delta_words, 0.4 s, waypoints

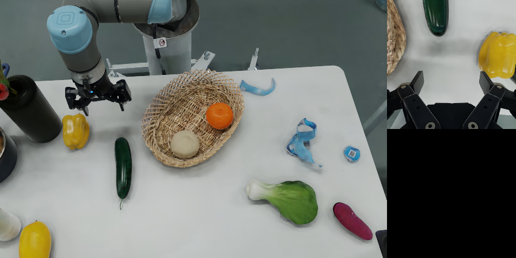R -225 769 460, 0 100 0, -99 0 -17, 87. Camera 858, 1 88 47, 100 -1 0

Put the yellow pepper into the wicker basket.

R left 58 up 1 near 34 tipaway 10 ccw 17 tipleft 13
